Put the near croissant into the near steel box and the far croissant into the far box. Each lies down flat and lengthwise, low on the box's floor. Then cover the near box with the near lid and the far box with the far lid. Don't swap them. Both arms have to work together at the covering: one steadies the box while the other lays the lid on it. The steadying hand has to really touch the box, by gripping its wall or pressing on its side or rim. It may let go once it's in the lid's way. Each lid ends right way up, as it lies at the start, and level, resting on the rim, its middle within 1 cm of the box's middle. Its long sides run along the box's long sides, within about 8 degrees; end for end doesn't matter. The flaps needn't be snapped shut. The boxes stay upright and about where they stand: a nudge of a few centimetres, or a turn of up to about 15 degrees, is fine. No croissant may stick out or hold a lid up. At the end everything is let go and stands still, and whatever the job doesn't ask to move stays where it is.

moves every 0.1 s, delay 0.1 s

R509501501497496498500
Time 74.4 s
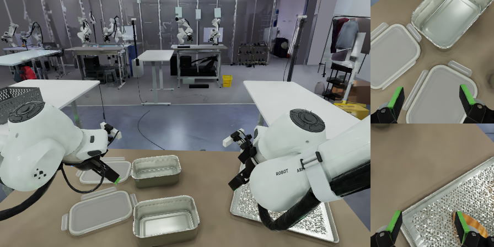C526 R544621388482585549579483558084e589510266 L436618391520586547581512443082e385510269

R519501502493492495500
R528499505490489493500
R530498506489487492500
R530500505488486493500
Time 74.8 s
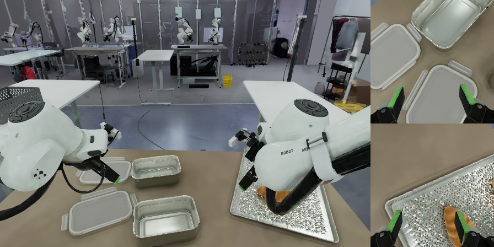C526 R552622389484591538570483569084e591510267 L436618391520586547581512443082e385510269

R531501506488487493500
R530501507488487492500
R529501505489487492500
R519500504493492495500
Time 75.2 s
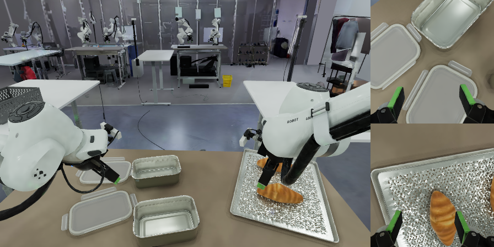C526 R565622390489598519553490584084e592510272 L436618391520586547581512443082e385510269

R515500504495494496500
R514500502495493496500
R517501503494493496500
R515499504495495497500
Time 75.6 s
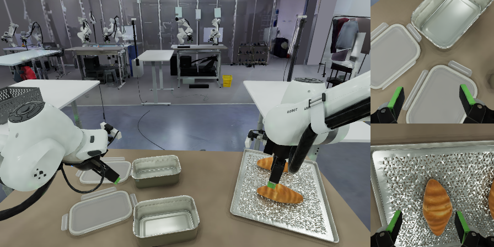C526 R572623391494599509543494590084e591510276 L436618391520586547581512443082e385510269

R508500502497497498500
R506500502498497498500
R508500502498497498500
R509500502497497497500
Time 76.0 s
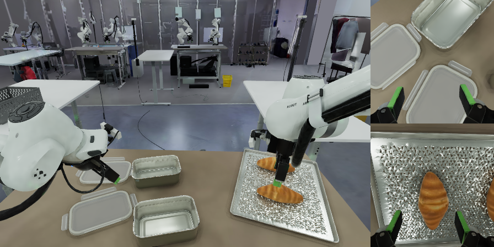C526 R576623392496600505538497592084e590511279 L436618391520586547581512443082e385510269

R508499502497497498500
R507500502497497498500
R506500502498498499500
R504500502
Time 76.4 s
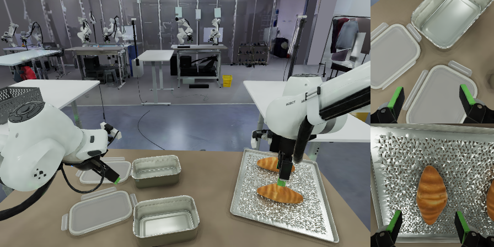C526 R578623392499600501535500594084e590511281 L436618391520586547581512443082e385510269

hold
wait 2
R503512500500502499500
R506524501500505499500
R506531502500505499500
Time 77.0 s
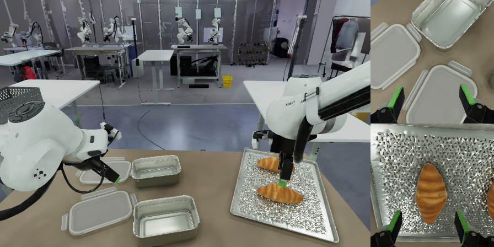C526 R580625392500600500536500593084e590511283 L436618391520586547581512443082e385510269

R503526502
R500517501501502501500
R500511500
R500510500
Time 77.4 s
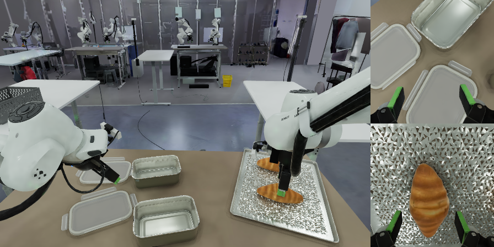C526 R581635392500600500540500592084e588512288 L436618391520586547581512443082e385510269

R499509501
R499509501
R499509500
R499508500
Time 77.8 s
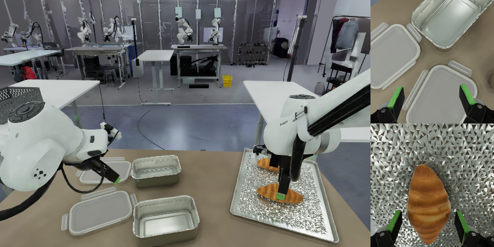C526 R581638392500600500540500592084e587513290 L436618391520586547581512443082e385510269

R499508500
R499506501
R499504501500500500460
R499503501500500500460
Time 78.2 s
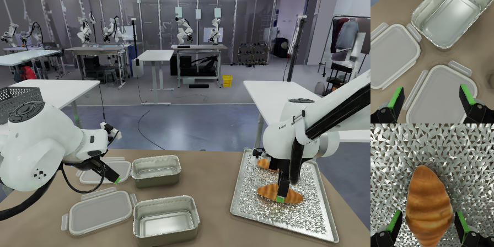C526 R582641392500600500540500592083e587513291 L436618391520586547581512443082e385510269

R499502501500500500460
R499501501500500500460
R499501500500500500460
R499501500500500500460
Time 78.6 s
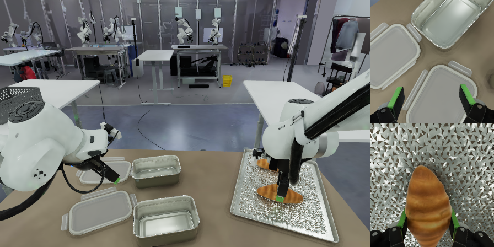C526 R581641393500600500540500592063e587513292 L436618391520586547581512443082e385510269

R497490499500500500460 L500499498499495499494
R495478499 L500497495498490499494
R486470495500498500490 L500495493497487499487
R478471491500497500490 L499493493496485499492
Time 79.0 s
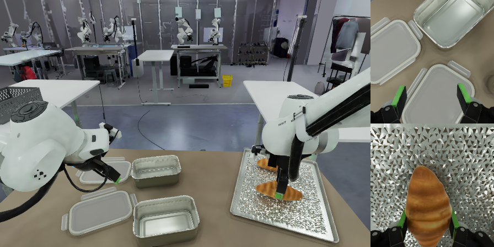C526 R580636393500600500539500592063e587513289 L436618390517587547587509451076e386510268

R479483491 L498496495497489499493
R480484492500497499490 L499496495497489499492
R479482492500496500490 L499496494497486498492
R479482492 L500495495498489499493
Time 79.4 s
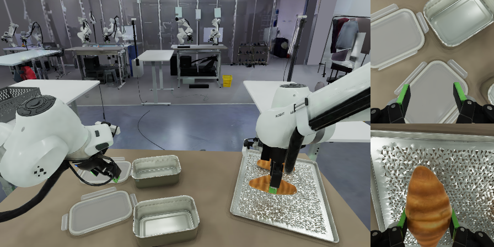C526 R571628390500600500535500594063e588511283 L436616388511589545594505467063e388510264

R481485492500498500490 L500494494498488499492
R484489493 L498496493496484498491
R478487493500497500490 L499494491496482499485
R478486492500497500490 L500493492496482498493
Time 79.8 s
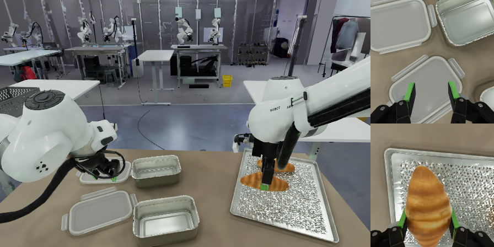C526 R562622387500600500531500595063e588511280 L436615385504591542599501487050e391511260

R480488492500497500490 L499495492497482498488
R478490492500497500490 L499496492497482497494
R477492491500497500490 L500496491497482497491
R477493491500497500490 L499496491497482496500
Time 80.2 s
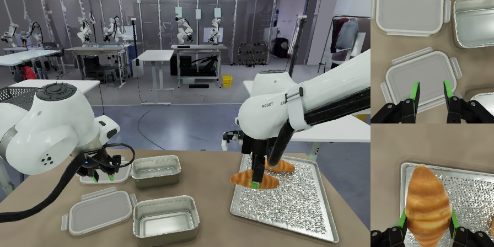C526 R553618384500600500526500596063e588510277 L435613381498593538599497514038e393511257

R478494491500496500490 L499496492497482496492
R477494492500496500490 L500497492497483496500
R476496492500496500490 L500498491498483496495
R476498492500496500490 L500498492499482496500
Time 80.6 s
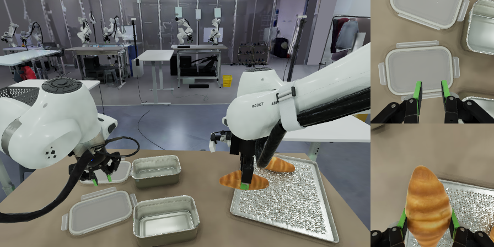C526 R543616381500600501520499598063e587510276 L435612378494594532592492539030e394512255

R476500492500496500490 L499499491499482496500
R477501493500497500490 L500499491499482496500
R476501493500497500490 L500500491499483496500
R476502493500496500490 L500500492499483496500
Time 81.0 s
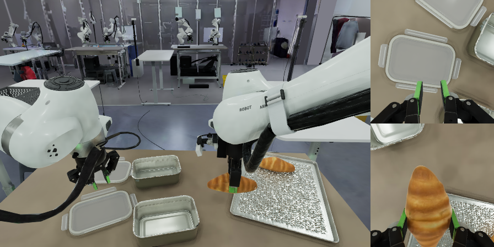C526 R533616377500600501514499599063e585510277 L435612375492595529577487562028e396513252

R476502493500496500490 L500500492500482495500
R476502493500496500490 L499500492500482495500
R476501493500496501490 L500502490501483496500
R475501493500496501490 L500503491501483496500
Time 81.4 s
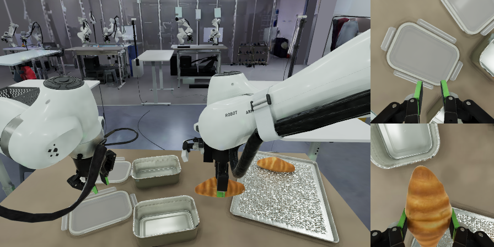C526 R523617374500600501508499600063e583511278 L435612371492596526558483580028e398514250

R477502494500496500490 L500503492502482496500
R476502493500496500490 L499503492501482496500
R476502493500496500490 L499503491502482496500
R476501493500496500490 L500504491502482496500
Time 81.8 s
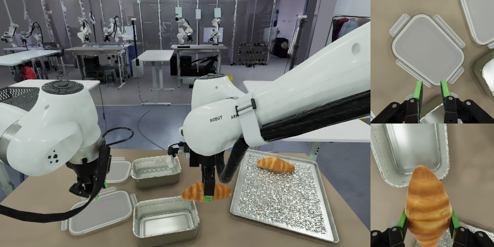C526 R513618371500600500501500600063e580511280 L436614368491596526533479592028e400515246

R476501493500496500490 L499504491503483496500
R476502493500496500490 L500505492503483496500
R476501493500496500490 L499505493504482496500
R476501494500496500490 L500506492504482497500
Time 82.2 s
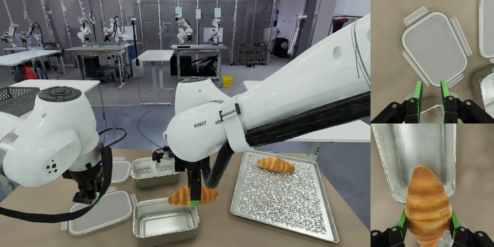C526 R503619368500600500494500600063e576512282 L436616364490596526507474596028e402517241

R476501494500496500490 L500506492504483497500
R478502493500497500490 L500506492504483497500
R487500496 L499504496502490498500
R489500497500498499490 L499503497502492498500
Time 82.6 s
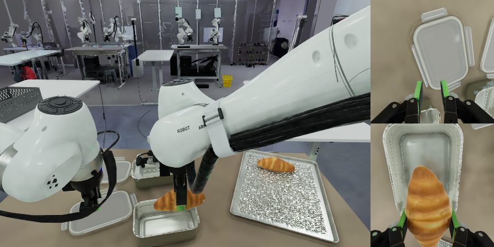C526 R493620365499600500489500599063e573513285 L436618361488595528483470594028e404520236

R489500498500497499490 L499502497502490497500
R485501496 L499503496503490498500
R490500498501499500490 L500502497502493500500
R495499499 L500501498501495500500
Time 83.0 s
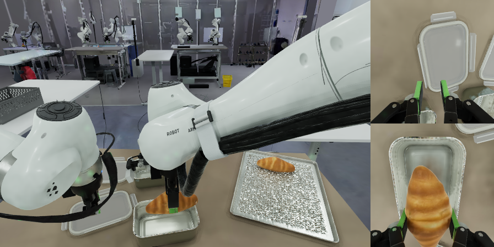C526 R488620363500600500486500599063e571514286 L436619360487595529471468590028e406522234

R495500499500499500490 L499501499501496499500
R493500498500498500490 L500501498501496499500
R492500499 L499501498501496499500
R493500498 L500501498501496499500
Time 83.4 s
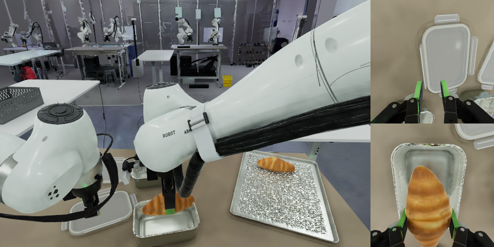C526 R486620363500600500484500599063e570514287 L436620359486595529465468588028e406523233

R494500498500499500490 L499501499501496499500
R497500499
hold
hold
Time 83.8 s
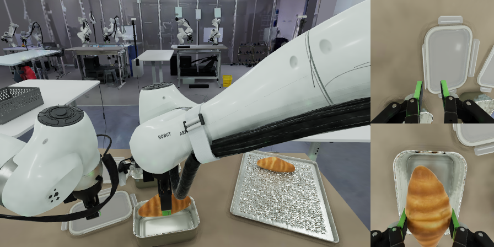C526 R484621362499600500483500598063e569515288 L436620359486595529461467586028e407523232

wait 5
R500509500
R500519500501501499490
R499528501
R498528501
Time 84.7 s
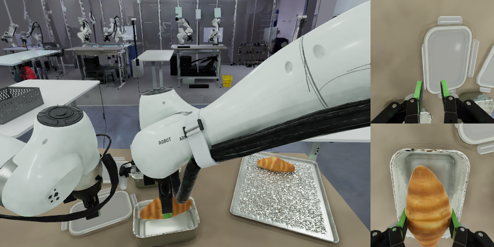C526 R484625362501600500483500599063e568515289 L435620359486594530461467586028e407523232

R499515501
R500512501
R500513500
R499517500
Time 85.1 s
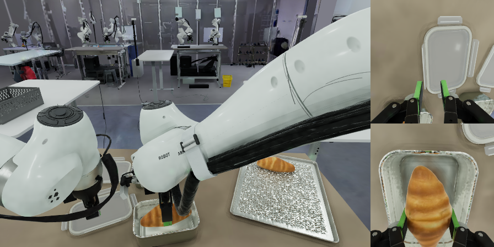C526 R484632362501600501483500599063e566517291 L435620359486594530461467586028e407524232

R499512501
R499507501
R500506500
R499509500
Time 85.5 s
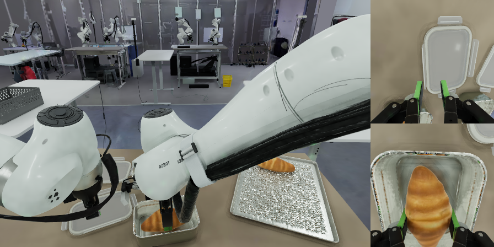C526 R484636362501600501483500599063e565518293 L435620359486594530461467586028e407524232

R499510500
R499509500
R500505500
R499503500500500501515
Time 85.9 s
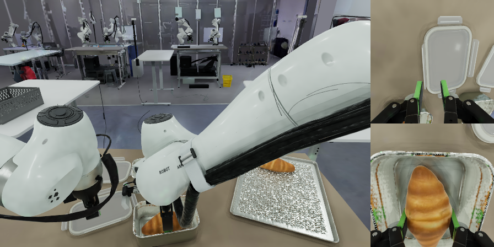C526 R484640362501600501483500599063e564518294 L435620359486594530461467586028e407524232

R499502501500500501515
R499503500500500501515
R499502500500501500509
hold
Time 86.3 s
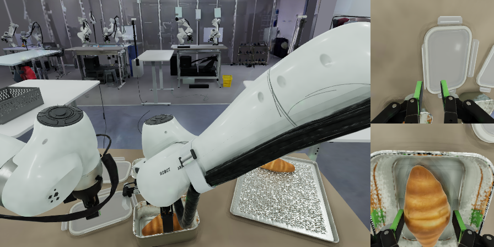C526 R484640363500600501483499599078e564518294 L435620359486594530461467586028e407524232

hold
hold
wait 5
R500484500
R500467500
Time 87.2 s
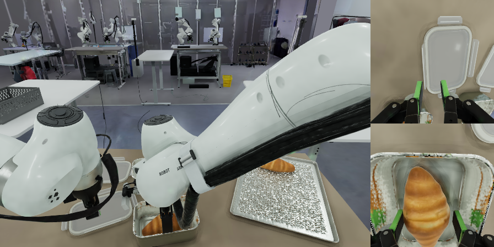C526 R484640363500600501484499599078e564518293 L435620359486594530461467586028e407524232

R510456504
R519459508499501501500
R525474513499502502500
R524482514499503502500
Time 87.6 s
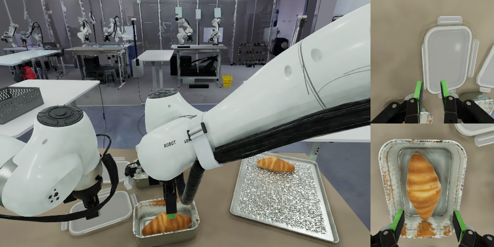C526 R488624366500600501486499599078e569515289 L435620359486594530461467586028e407524232

R523485511500502502500
R523484512500502502500
R526486513500503502505
R526489514499503502505
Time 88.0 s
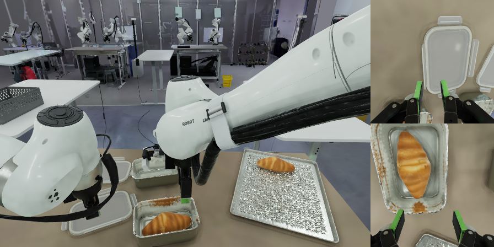C526 R498618372497600502490498599078e574513286 L435620359486594530461467586028e407524232

R526493515500503502505
R527494515500503502500
R527497514500503502500
R526499515500503503500
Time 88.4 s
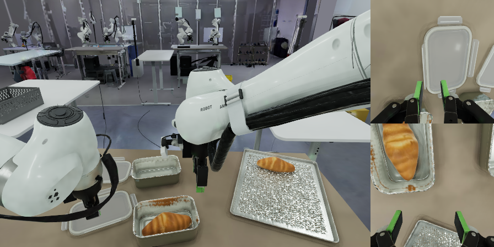C526 R509615379496600502495498600084e577512284 L435620359486594530461467586028e407524232

R527502516500503503500
R527502515500503503500
R526502515500503503500
R525502516500504503500
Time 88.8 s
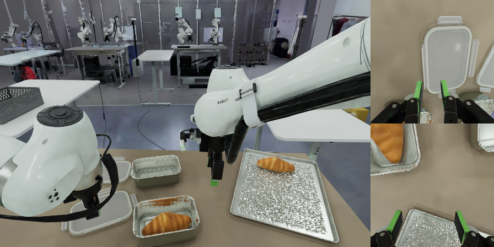C526 R521615386492600502500498600084e580512285 L435620359486594530461467586028e407524232

R526502516500504502500
R526503516500503502500
R525503516500503503500
R526503517500503503500
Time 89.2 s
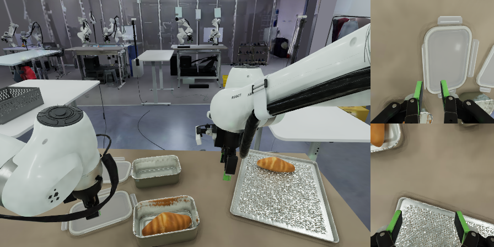C526 R532616393490599503506498600084e581512286 L435620359486594530461467586028e407524232

R526502518500503502500
R525502518500504502500
R524502517500504503500
R526503517501503503500
